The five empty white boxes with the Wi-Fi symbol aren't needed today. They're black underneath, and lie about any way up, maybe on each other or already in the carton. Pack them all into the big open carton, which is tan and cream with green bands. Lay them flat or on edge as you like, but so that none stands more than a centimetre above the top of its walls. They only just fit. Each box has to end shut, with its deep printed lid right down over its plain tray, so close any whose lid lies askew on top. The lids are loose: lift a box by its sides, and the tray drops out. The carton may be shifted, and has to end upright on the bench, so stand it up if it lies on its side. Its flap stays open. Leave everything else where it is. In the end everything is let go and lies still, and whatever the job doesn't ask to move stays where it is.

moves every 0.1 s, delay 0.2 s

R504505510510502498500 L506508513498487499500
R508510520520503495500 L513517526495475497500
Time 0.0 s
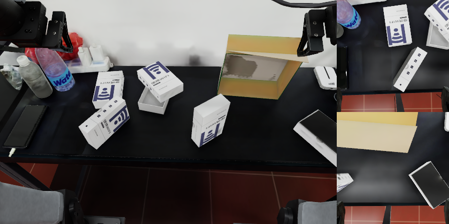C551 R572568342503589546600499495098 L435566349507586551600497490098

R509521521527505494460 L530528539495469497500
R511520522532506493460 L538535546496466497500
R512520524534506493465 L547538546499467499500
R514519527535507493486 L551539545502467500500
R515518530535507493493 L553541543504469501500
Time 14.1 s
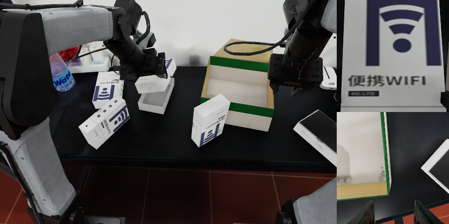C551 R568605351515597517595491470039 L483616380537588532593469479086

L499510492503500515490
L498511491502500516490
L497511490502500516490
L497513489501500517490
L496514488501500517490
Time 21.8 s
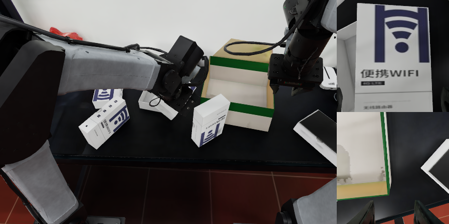C551 R568605351515597517595491470039 L497622369506579561580532449097

hold
L498508501
L495515503501499500500
L492521506
L488527508500499499500
L488526507
L490523507499499498500
L495517503498500497500
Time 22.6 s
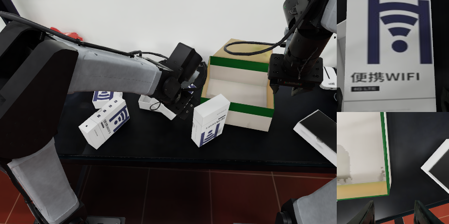C551 R568605351515597517595491470039 L496627370505579561580533450097

L497513501498501498500
L496510498498501498500
L496509496
L496509496497500499460
L496507497497500499460
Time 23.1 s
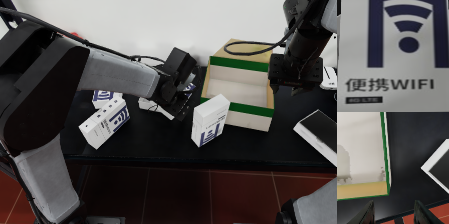C551 R568605351515597517595491470039 L495631372505579561580533450097

L497507497498500499460
L497507497498500499460
L497507497498500499460
L500496493492500492490
L502485489487501485490
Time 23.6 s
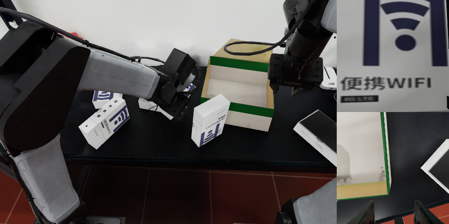C551 R568605351515597517595491470039 L494631372505579561580533450088

L501475487481500476490
L500468485477499470490
L494468491477495472490
L491471496478492476490
L487477500478489482490
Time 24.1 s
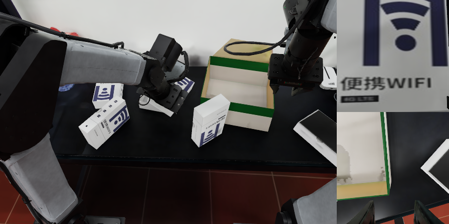C551 R568605351515597517595491470039 L492627372520585548585509449088

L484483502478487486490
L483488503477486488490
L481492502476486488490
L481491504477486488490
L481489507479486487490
